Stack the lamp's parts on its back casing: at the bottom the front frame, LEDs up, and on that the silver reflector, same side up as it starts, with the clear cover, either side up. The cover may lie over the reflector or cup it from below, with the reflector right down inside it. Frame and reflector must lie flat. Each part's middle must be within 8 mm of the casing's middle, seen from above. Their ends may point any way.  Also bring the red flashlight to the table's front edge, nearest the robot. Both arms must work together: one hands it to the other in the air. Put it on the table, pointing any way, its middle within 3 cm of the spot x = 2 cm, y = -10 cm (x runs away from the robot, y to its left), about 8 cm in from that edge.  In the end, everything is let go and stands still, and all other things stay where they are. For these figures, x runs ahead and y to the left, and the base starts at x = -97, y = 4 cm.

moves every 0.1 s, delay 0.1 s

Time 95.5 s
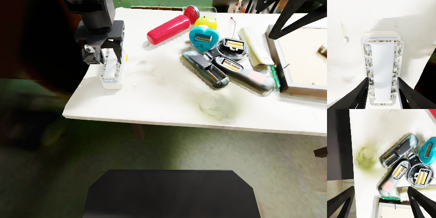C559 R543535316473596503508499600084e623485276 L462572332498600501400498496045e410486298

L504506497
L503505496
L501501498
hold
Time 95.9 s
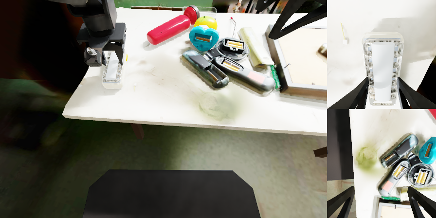C559 R543535316473596503508499600084e623485276 L463573332499600501400499497045e410488298

hold
hold
hold
hold
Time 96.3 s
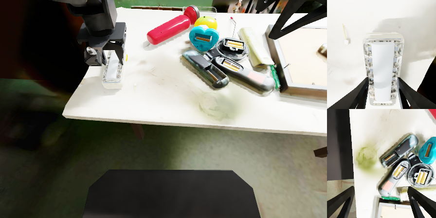C559 R543535316473596503508499600084e623485276 L463573332499600501400499497045e410488298

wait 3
L500501501500500500517
L500501500500500500517
L500500500500500500512
hold
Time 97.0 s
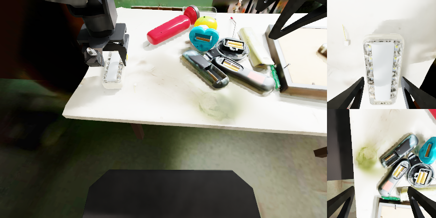C559 R543535316473596503508499600084e623485276 L463573332499600500400499497061e410488298

hold
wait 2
L500495501
L500490501
L502474504501501500523
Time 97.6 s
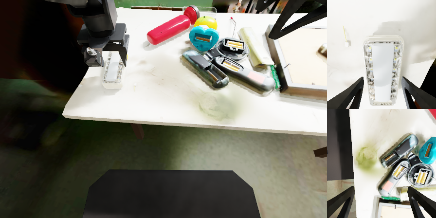C559 R543535316473596503508499600084e623485276 L463573331499600499400499497061e410486297

L503459507502503500523
L511462522507510499512
L517478532508515499500
L519494532504516501500
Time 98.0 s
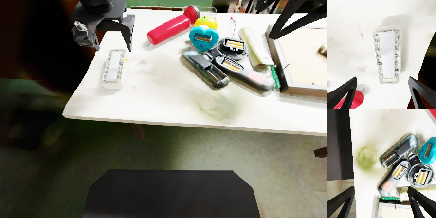C559 R543535316473596503508499600084e623485276 L468561335504600502401503512083e412481296

L518496535505516501500e518503512
L518496535506515500500e515508512
L521499533504514497500
L522499533504516499500
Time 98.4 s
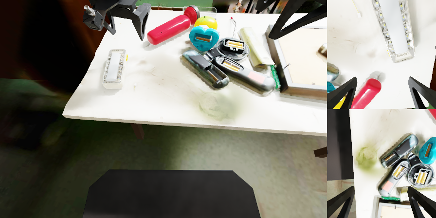C559 R543535316473596503508499600084e623485276 L477560347506600507408503538083e418481300

L522496536505515499500
L522497536505515498500
L520498534505514499500e517514513
L512499524503507499500e511512509
